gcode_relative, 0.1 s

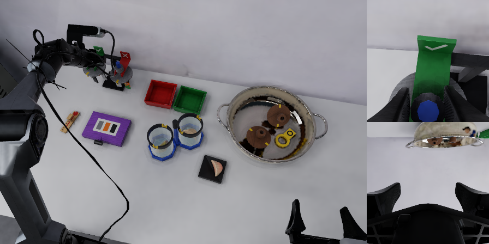R 192 -286 185, 98 6 -18, -6 100 3, 100. L 547 406 132, 62 5 -79, 8 -100 -1, 26. Camera 22 -10 796, 47 10 -88, 20 -98 0

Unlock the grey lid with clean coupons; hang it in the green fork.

T2 G91 G1 X-0.2 Y0.4 Z-0.1 A0.0 B0.0 C0.0 S20.5
